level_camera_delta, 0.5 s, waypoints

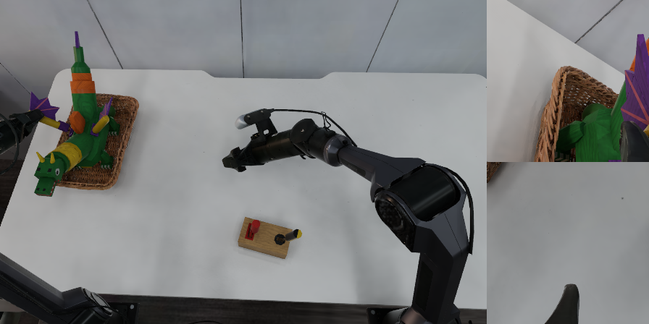R -31 740 381, -67 72 19, 66 46 59, 75. L -530 674 464, 33 40 86, 77 -64 1, 17. Camera 855, -2 90 44, 100 3 0

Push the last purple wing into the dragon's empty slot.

R500500500500500500501 L506506501500501501483
